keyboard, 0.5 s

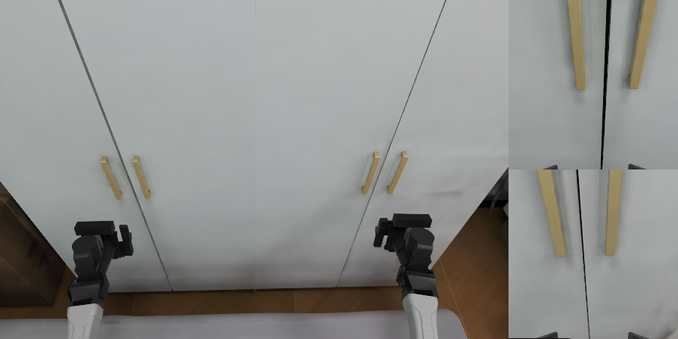R 405 965 609, 2 28 96, 100 1 -2, 72. L -405 963 587, -3 27 96, 100 0 3, 73. Camera 1279, 0 75 66, 100 0 0

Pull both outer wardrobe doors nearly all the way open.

R> d29 r47 w31 i13 L> a20 r51 w34 i14
